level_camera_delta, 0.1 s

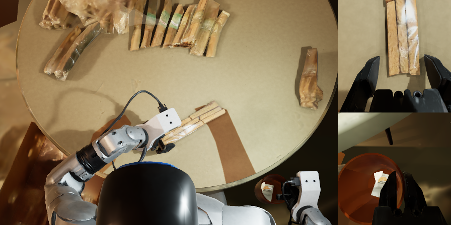R 342 910 125, -9 71 70, 100 8 5, 9. L -1 836 250, 54 79 29, 48 -1 -87, 63. Camera 850, 1 93 36, 100 -1 0

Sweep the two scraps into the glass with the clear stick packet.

R529474493502499499491 L501501499500500500505
